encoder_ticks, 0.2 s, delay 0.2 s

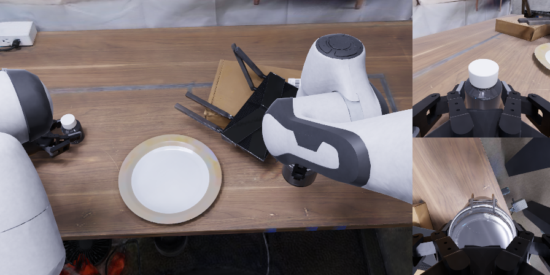R joints -1 -26 13 -158 6 134 77, 364 -181 200, 3 -2 -100, -91 42 -3, 76. L joints 16 43 17 -113 -92 103 107, 593 376 42, 55 -75 -37, -80 -60 0, 49. Camera -119 50 970, 58 -3 -81, -5 -100 0
2038,1757,2197,247,2114,3575,2920,76,2231,2534,2238,762,999,3217,3269,49

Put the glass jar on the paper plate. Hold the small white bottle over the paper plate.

2089,1848,2239,331,2122,3571,2883,36,2231,2534,2238,762,999,3217,3269,9
